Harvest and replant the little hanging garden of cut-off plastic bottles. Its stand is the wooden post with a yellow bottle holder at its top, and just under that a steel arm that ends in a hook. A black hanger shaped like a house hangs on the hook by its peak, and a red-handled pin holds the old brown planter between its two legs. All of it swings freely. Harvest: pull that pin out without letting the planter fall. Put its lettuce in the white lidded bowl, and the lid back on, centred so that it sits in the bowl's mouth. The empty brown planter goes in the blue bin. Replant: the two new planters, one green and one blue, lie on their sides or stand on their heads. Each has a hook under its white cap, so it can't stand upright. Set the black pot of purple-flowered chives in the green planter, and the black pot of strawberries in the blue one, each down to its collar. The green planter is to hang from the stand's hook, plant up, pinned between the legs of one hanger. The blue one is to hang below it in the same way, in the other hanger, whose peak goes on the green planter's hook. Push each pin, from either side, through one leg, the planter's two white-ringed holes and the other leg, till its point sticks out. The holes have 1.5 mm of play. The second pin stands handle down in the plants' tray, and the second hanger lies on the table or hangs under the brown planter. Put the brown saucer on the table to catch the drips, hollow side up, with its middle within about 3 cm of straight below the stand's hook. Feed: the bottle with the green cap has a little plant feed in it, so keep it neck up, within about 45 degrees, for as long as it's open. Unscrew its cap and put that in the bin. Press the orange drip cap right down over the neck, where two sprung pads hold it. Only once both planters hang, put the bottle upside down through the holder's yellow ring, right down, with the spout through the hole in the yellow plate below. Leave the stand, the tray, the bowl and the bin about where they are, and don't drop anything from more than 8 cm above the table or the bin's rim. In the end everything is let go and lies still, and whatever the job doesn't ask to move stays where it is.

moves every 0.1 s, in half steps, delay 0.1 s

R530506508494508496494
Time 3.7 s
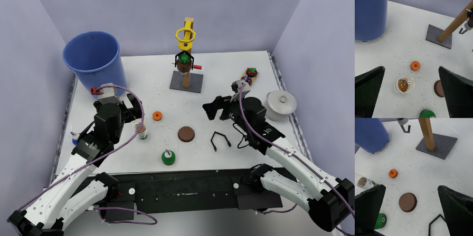C562 R530684362448522582583535543092 L449671356501529596596472508091

R559514513488516493494
R583518519482522491495
R599514524483526489494
R595504520485524489494
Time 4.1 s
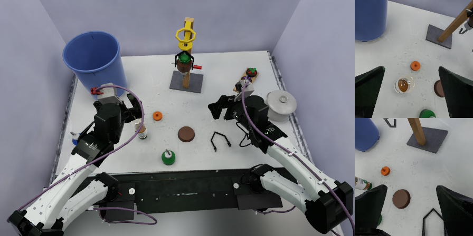C562 R538689364455530584587535534085 L449671356501529596596472508091

R591498519487520489500
R591498519485520489494
R591502521485520489494
R591506521483520489495
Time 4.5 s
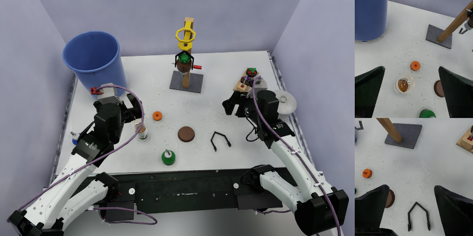C562 R553691368469540586593533518078 L449671356501529596596472508091

R589508519483520489493
R591506519483520487494
R591504521483520487500
R593504521483520487494
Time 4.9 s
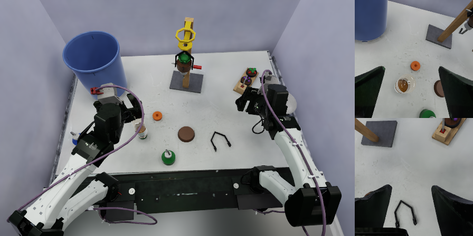C562 R569695371484552584596528501070 L449671356501529596596472508091

R595504522483522487494
R595506522485522487500
R595504522485522487500
R599504522485522485500
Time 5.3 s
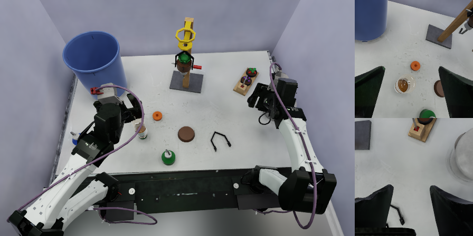C562 R582699374495561579596523487064 L449671356501529596596472508091

R603502522483524485500
R605502522483526483500
R607504520483526483500
R601504518485526483500
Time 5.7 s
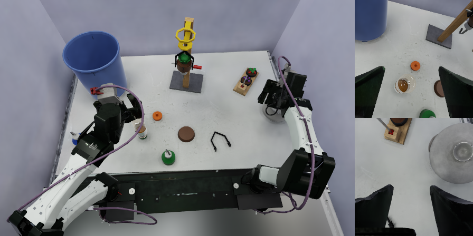C562 R596702378507569572595516475064 L449671356501529596596472508091

R582500511489520485500
R572496510491518487500
R564492508493516488500
R564490510493516490500
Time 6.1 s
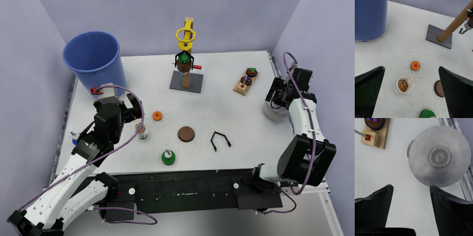C562 R604704379515573567594511467064 L449671356501529596596472508091

R558492507493516490500
R552492505494514492500
R546490505494512492500
R542490504496510492500
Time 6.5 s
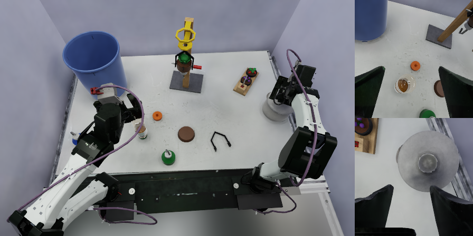C562 R610705381520575563592507462064 L449671356501529596596472508091

R542488504496510492500
R540488502496510492500
R542488502496512492500
R536488502498510494500
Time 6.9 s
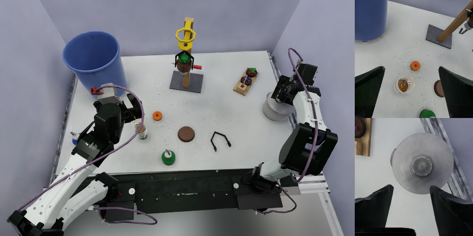C562 R613706381523576561592505460064 L449671356501529596596472508091

R530488502498508494500
R524486499500506494500
R522484501500506494500
R522484501500506494500
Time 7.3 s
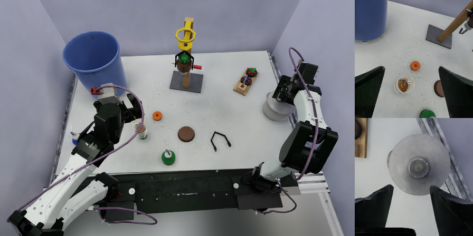C562 R614706381524576560591504459064 L449671356501529596596472508091

R522484501500506496500
R520486501500506496500
R514494499
R504502496
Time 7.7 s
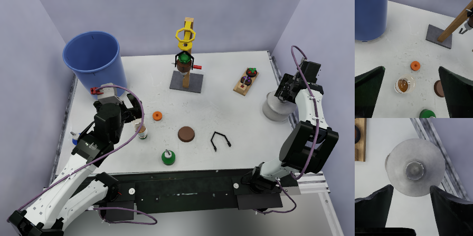C562 R617704382527575560590502456064 L449671356501529596596472508091

R500504498
hold
hold
hold
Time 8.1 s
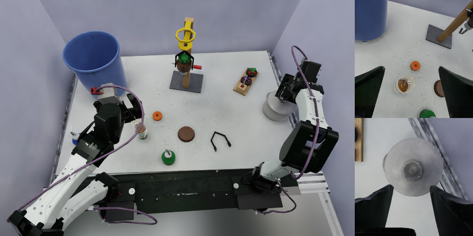C562 R617704382527576559590502456064 L449671356501529596596472508091

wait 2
R505514510
R509524519504498500500
R512532527
R511526525506498498500
R507524522
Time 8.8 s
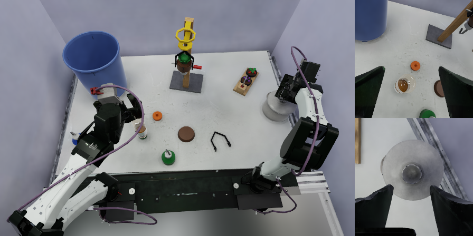C562 R618707383528576559590501456064 L449671356501529596596472508091

R505524518
R503526516
R503530514
R501530512
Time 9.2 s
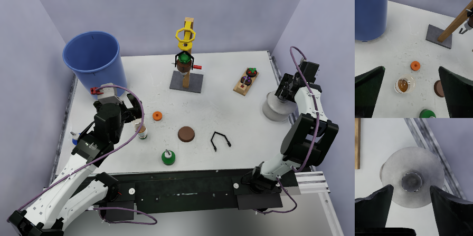C562 R620709387528575560590501456064 L449671356501529596596472508091

R501528510
R501526510
R500522506
R500520504
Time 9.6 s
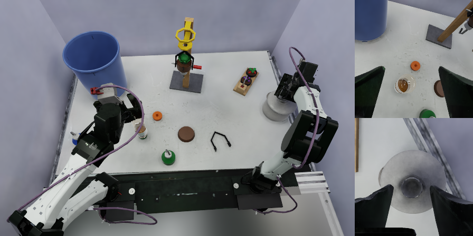C562 R620711388528575560590501456064 L449671356501529596596472508091

R498516500
R498514500
R496514498
R496516498
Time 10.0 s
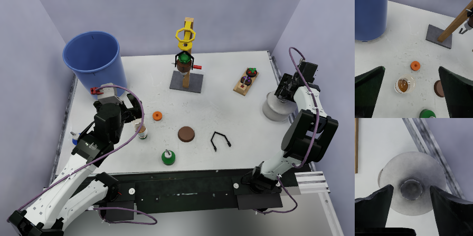C562 R621712388528575560590501456064 L449671356501529596596472508091

R494514498
R496508500
hold
hold
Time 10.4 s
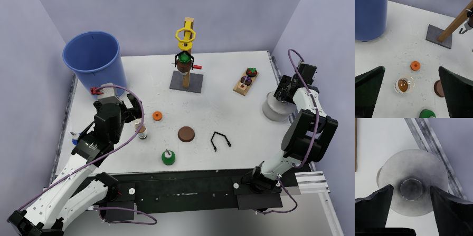C562 R620714388527575560590502457064 L449671356501529596596472508091

hold
hold
hold
R500502498498500500460
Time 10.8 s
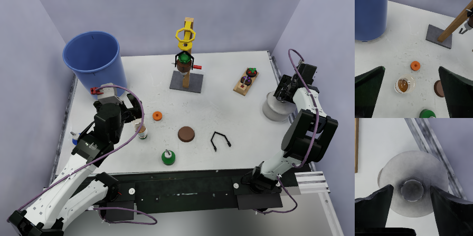C562 R620713388527574561590502457064 L449671356501529596596472508091

R500502498498500500460
R500502498498500500460
R500502498498500500463
R500502498498502500463
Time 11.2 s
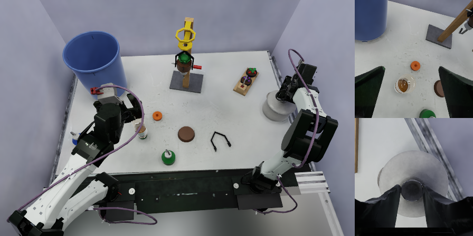C562 R620713388527574561590502457038 L449671356501529596596472508091

R500502498498502500463
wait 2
R502470504504500498490
R504438508508500496490
R504424506508500496490
R504412508508502496490
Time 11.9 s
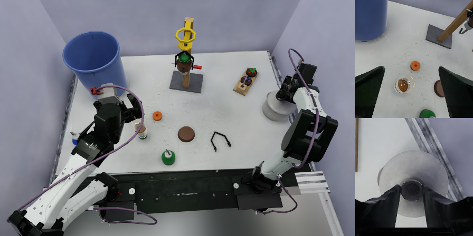C562 R620712388527575560590502457038 L449671356501529596596472508091

R504410506510502497490
R500412500508500496490
R500422498508500496490
R498428498508500496490
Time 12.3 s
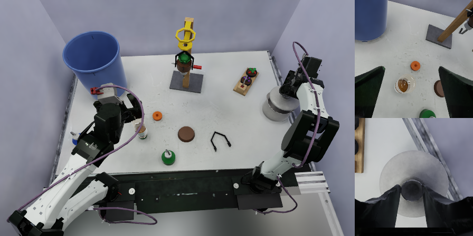C562 R621705389527575560590502457038 L449671356501529596596472508091

R486436493508498496490
R473442490510496497490
R445444485510492497490
R421446481510488497490
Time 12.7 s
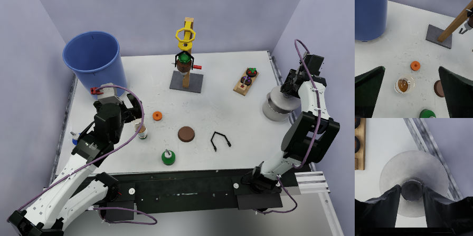C562 R620702388527576560590502457038 L449671356501529596596472508091

R405458476508486498490
R401476472504488500490
R406488470504492502490
R406494470504492502490
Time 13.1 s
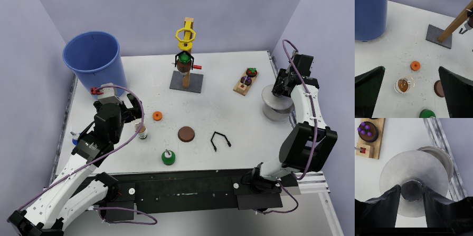C562 R607699386522575563594501466038 L449671356501529596596472508091

R435490478
R435490482506496502490
R433496484506496502490
R419506479506494500490
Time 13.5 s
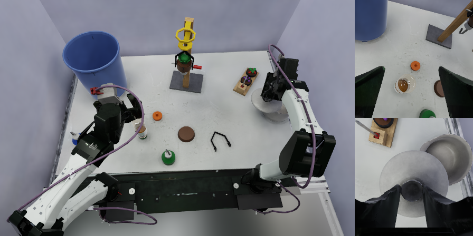C562 R595701382518576563596501472038 L449671356501529596596472508091

R433498486508496500490
R436498492510496503490
R440500499512498503490
R426512496512496503490
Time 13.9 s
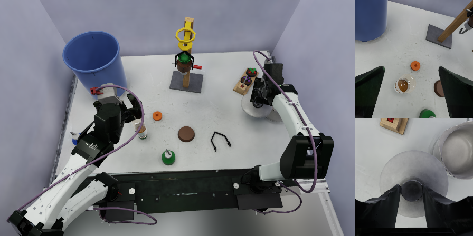C562 R584705379514578561598500478038 L449671356501529596596472508091

R438504498512496503490
R444510505514494503490
R449516511516492503490
R443528513516490503490
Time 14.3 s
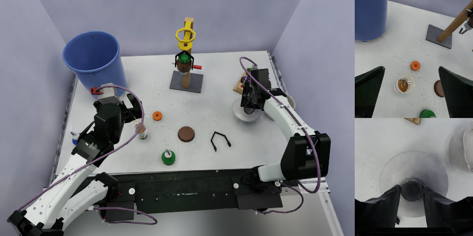C562 R575711377510579560599500484038 L449671356501529596596472508091

R457544522514482503490
R482548533514480505490
R504548540514480505490
R512540537512482503490
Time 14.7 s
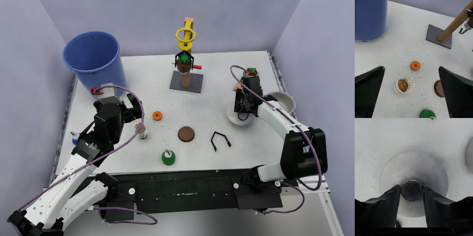C562 R571722376504579561600500493038 L449671356501529596596472508091

R510524537514484503490
R506512534516486503490
R506510530514488503490
R507506524512490503490
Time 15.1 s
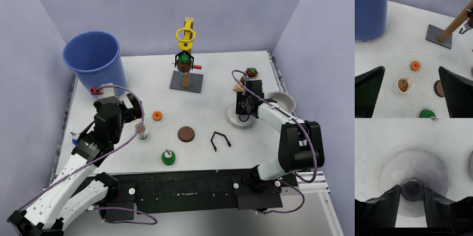C562 R573728379501578562600500498038 L449671356501529596596472508091

R501506520510492503490
R497506516510494503490
R495508514508496502490
R495508512508496502490
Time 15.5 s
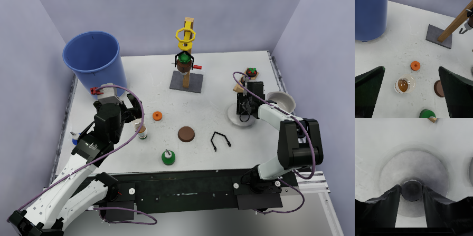C562 R574731380499577563600501500038 L449671356501529596596472508091

R495506514508496502490
R495500512508498502490
R498498508506498502490
R498498506
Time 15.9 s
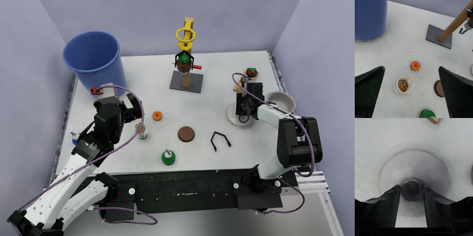C562 R574732381499576564600501501038 L449671356501529596596472508091

R498498504
R498498504
R498498504
R498498504
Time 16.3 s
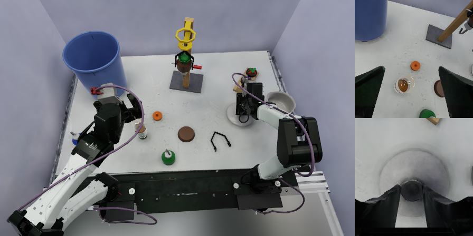C562 R574732381499576565600501501038 L449671356501530596596472508091

hold
hold
hold
hold
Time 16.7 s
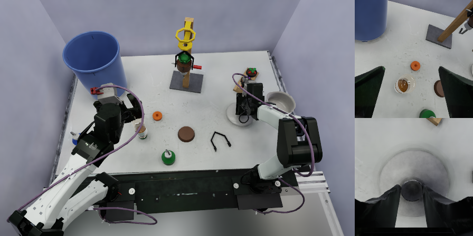C562 R574732382498576565600502502038 L449671356501530596596472508091

hold
R500496502502500500525 L525504517508506502491
R500498500502500500525 L548508537516512505491
R500498500502500500524 L561510550522514507493
L571514560523516509491
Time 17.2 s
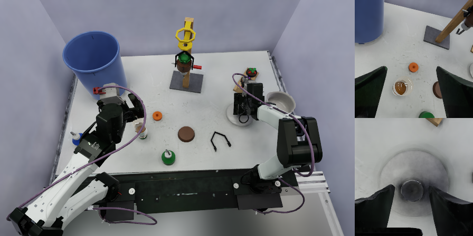C562 R574732382498575566600502502061 L452672358504527596596472504083

L573502562530516508491
R500496500 L569490562534516506494
R500496500 L573488560536518504490
R500496500 L575480560538520502491
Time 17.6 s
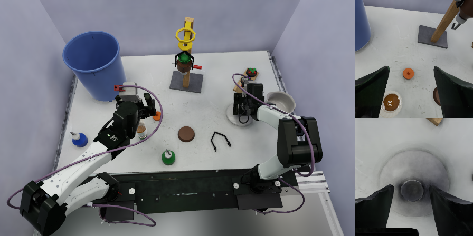C562 R574732382498575566600502502062 L463679367510522597598479494073

R500496500 L575480558536520502493
R501472488 L579484557536522504491
R501450476504500500500 L581484555538524504491
R500434468 L579482551536524504494
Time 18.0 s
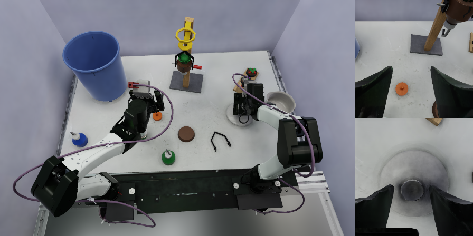C562 R574731381497575566600502502062 L473682376517512598598484485061

R500438462 L581482551536524504500
R501458456 L583476551538524502500
R501472456490500499500 L583466551540524500500
R498480466492504506500 L587456555542526500500
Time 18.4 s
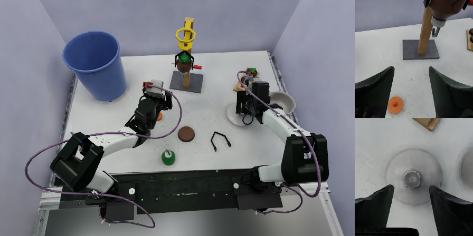C562 R574721378497571570600502502062 L483689384526505596596492474058

R497480478497506510500 L589450555544526499500
R497484488499508512500 L587450551542526498500
R494480494505516524500 L562452534534520498500
R490478493508524535500 L537452514524514497500
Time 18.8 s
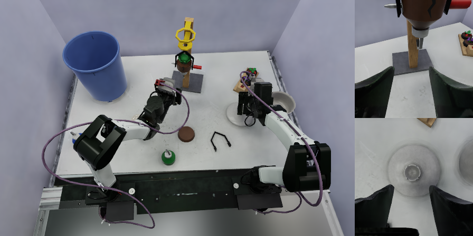C562 R574717375496571571600504501062 L494690393536494593593498464058

R482474495512528543494 L520448501520508495500
R476470499515532549494 L516450501516506495500
R469466508517532551493 L514458501514504495500
R465464514519532553500 L514462501512504495500
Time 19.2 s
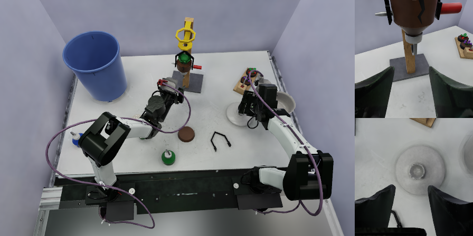C562 R572713374493565576597523488056 L496688394539489592592501461058

R461460518521534553495 L512468501510504497500
R457458518521534553500 L508482498506504498500
R449452521521534553495 L504494498
R445448523523534551500
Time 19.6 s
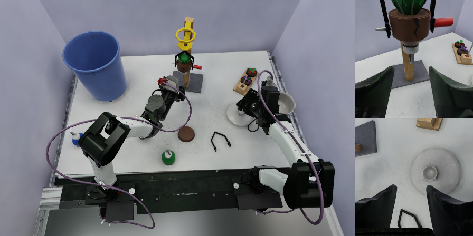C562 R567708376491556582586546478051 L498684394540484590591501459058

R440446525523536551495
R444446525523538551500
R442442529523540551495
R442438531523540551500
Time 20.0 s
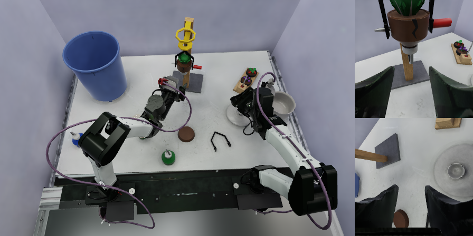C562 R556701378491546588571565473046 L498684394541484590591501459058

R438436532525542552495
R438436532525544554500
R436436536523544553500
R436434538523544551500
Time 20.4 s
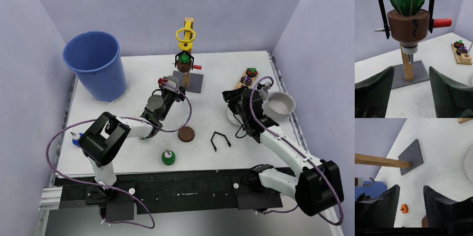C562 R546694381494537593554579472041 L498684394541484590591501459058

R456440538520538541500
R454428539524538541500
R450424537524538541500
R452434533520532537500
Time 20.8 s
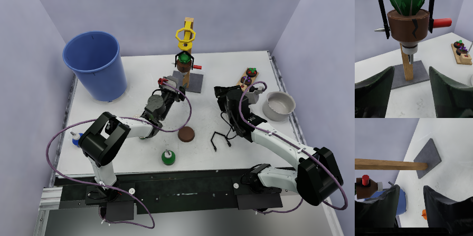C562 R537689384501531595536589471041 L498684394541484590591501459058

R440434531520530537500
R446438529520532537500
R444440531520532535500
R459454520514524527500
